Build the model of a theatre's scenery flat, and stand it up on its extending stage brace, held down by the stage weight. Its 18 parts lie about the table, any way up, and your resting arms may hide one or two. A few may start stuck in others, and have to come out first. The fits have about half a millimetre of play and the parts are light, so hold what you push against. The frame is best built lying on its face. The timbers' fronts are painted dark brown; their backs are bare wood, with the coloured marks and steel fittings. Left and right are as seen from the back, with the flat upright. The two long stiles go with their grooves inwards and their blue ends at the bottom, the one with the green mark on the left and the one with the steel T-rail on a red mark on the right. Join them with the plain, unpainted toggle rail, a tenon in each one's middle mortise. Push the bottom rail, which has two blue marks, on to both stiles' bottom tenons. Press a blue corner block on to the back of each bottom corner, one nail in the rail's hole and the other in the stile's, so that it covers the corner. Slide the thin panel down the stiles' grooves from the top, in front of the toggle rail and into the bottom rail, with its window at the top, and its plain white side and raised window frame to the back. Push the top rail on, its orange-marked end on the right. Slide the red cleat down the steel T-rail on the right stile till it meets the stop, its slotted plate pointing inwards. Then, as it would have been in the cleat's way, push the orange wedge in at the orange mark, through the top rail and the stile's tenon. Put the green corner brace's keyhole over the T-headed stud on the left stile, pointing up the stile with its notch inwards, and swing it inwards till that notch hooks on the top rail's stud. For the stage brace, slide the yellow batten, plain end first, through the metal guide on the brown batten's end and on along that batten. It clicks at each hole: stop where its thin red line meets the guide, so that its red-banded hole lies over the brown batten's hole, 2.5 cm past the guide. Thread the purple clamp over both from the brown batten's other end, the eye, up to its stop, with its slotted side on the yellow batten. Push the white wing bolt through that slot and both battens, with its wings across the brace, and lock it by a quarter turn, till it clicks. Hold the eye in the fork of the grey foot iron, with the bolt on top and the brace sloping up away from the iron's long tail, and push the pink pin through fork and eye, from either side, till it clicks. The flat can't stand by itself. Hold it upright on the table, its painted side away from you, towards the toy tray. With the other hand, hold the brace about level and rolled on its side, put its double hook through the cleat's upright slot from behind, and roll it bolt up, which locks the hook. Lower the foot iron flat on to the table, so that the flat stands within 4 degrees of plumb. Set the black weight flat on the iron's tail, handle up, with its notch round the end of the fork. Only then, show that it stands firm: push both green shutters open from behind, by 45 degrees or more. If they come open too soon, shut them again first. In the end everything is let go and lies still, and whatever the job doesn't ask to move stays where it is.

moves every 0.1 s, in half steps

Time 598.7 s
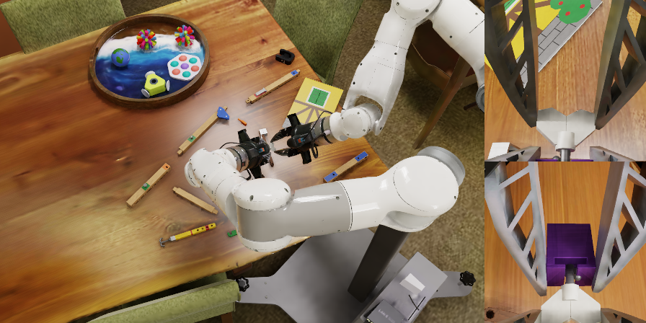C560 R521783429431570517467448579027e601671461 L517784428554560559535548419024e509687331

R500500498471506490490
R498498502465510490490 L498498504
R498498502465510490490 L498498504
R498496502465508488490 L498498502
R498496502465508488490 L498498502
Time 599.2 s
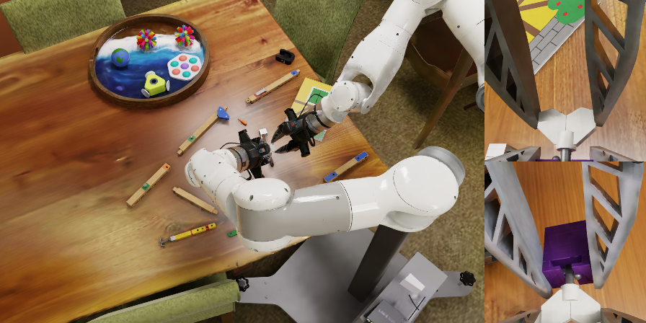C560 R521783428439579499469478592027e611670469 L518784428554560559535548419024e509687331

R496496502465508488490 L498498502
R496498500465508488490
R498498500465508490490
R498498500465510490490
R498498500465510488490
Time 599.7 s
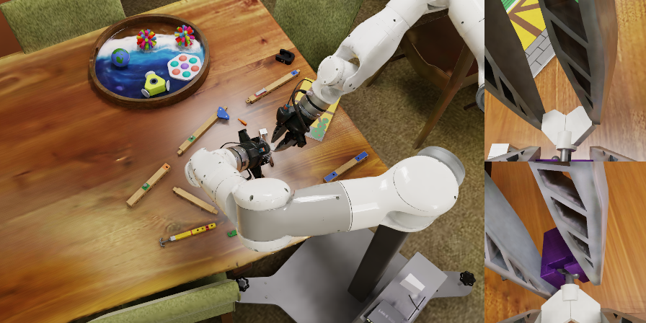C560 R521783428447582478476511596027e617673474 L517784428554560559535548419024e509687331

R498498500465508488490
R498498500465508488490
R498498500465508488490
R498498500465508488490
R498498500465508488490
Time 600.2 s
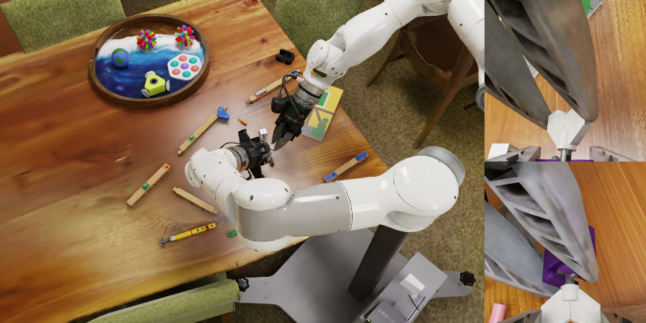C560 R521783428454577456485542590027e619679476 L517784428554560559535548419024e509687331

R498498500465508490490
R498498502465508490490
R498498502465508488490
R498498502465508488490
R498500502465508488490
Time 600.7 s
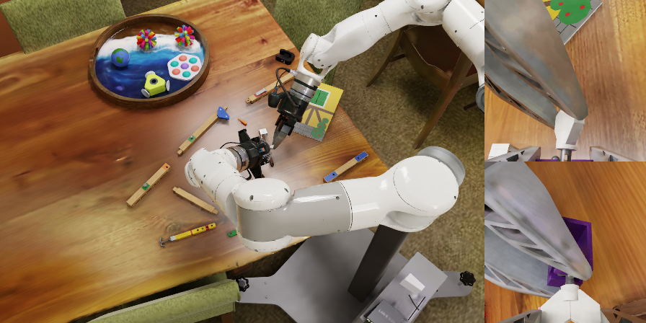C560 R521782428457565437497569572027e618688476 L517784428554560559535548419024e509687331

R498500502465508488490
R498500502465508488490
R498500502465508488490
R496500502481506494490
R496500502
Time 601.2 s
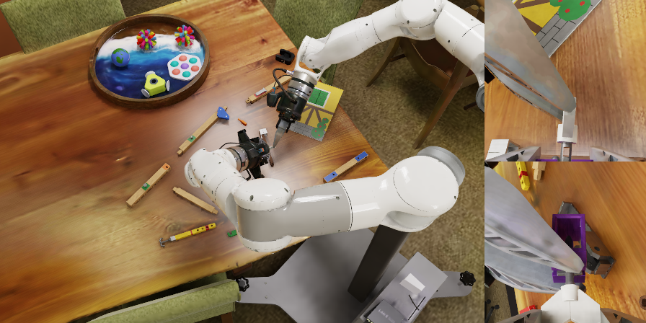C560 R521782428459551425508585553027e615697474 L517784428554560559535548419024e509687331

hold
L504498500
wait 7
R502500502
R504500502
hold
R504498502
R506498503
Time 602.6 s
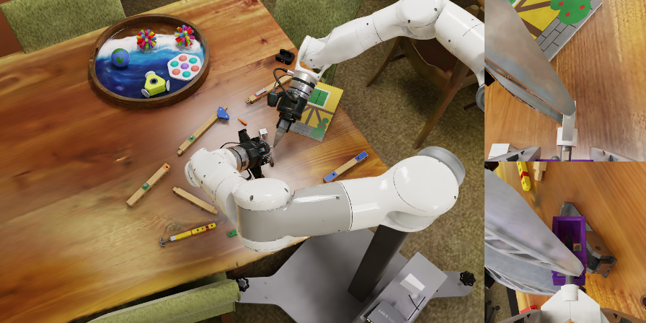C560 R522782428458551425508585553027e616697475 L517784428554560559535548419024e509687331

R506500503
R506500503
R506500503
R506498503e496488500
R506498503e496486500
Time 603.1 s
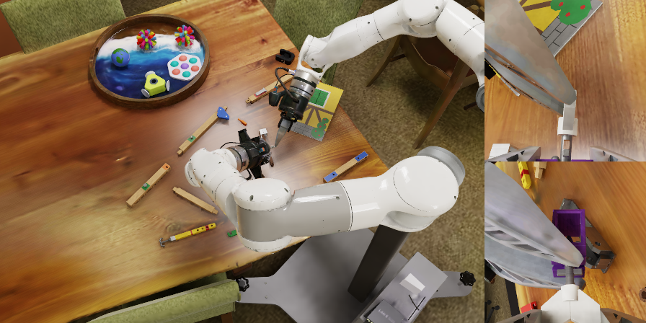C560 R523782428458551425508585553027e616696475 L517784428554560559535548419024e509687331

R506500503
R506500501
R506498503
R506498503
R506498503
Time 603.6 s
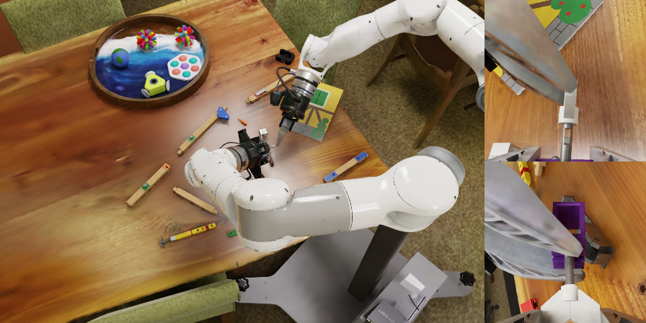C560 R524781428458551425508585553027e617695475 L517784428554560559535548419024e509687331

R506498503
R506498503
R506498503
R504500502
R504498502
